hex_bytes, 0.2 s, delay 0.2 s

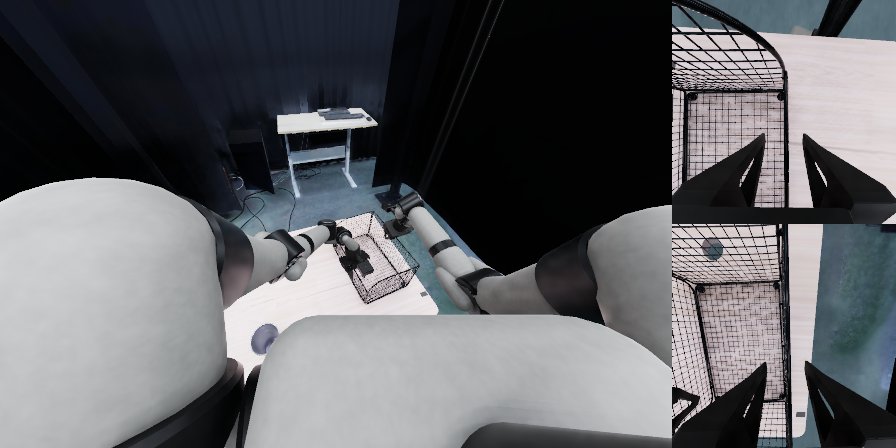R 230 600 515, -11 95 28, 92 -1 39, 45. L 82 663 356, 19 88 -43, -92 1 -39, 45. Base. Camera 749, 0 72 70, 100 0 0

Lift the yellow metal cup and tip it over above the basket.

80A8207437E880680B7C78117E16BD81E8167FF7D1800800800
